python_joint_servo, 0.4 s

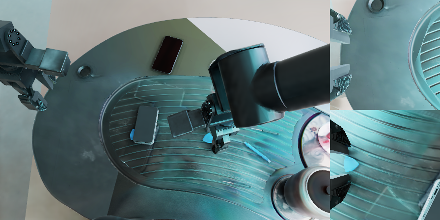R joints 51 -155 -37 -124 -73 40 18, 351 -152 11, 0 0 -100, 98 19 0, 37. L joints -127 48 -138 -103 31 27 -62, 478 287 95, 0 -1 -100, -97 23 -1, 39. Camera 156 -5 706, 38 -3 -92, -8 -100 0
right.servo_j([0.898, -2.712, -0.643, -2.161, -1.268, 0.701, 0.321])
right.gripper.move(0.037)
left.servo_j([-2.223, 0.842, -2.403, -1.799, 0.534, 0.463, -1.077])
left.gripper.move(0.039)

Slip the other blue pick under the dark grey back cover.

right.servo_j([0.897, -2.712, -0.643, -2.161, -1.269, 0.700, 0.322])
right.gripper.move(0.026)
left.gripper.move(0.040)
